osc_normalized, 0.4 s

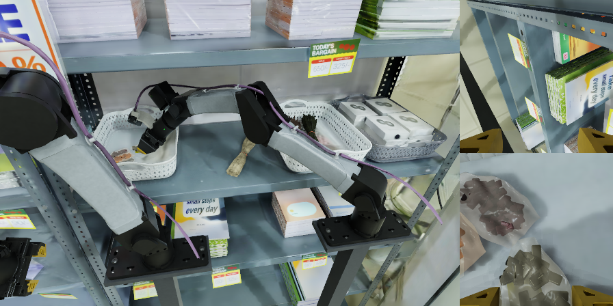R 422 302 19, 13 73 -67, 98 -19 -2, 36. L 22 482 5, 49 -11 -86, 85 -17 50, 39. Camera -348 139 521, 80 -13 -59, -16 -99 0

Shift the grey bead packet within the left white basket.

[0.040, 0.004, -0.053, 0.000, 0.000, -0.083, 0.26, 0.000, 0.000, 0.000, 0.000, 0.000, 0.000, 0.13]
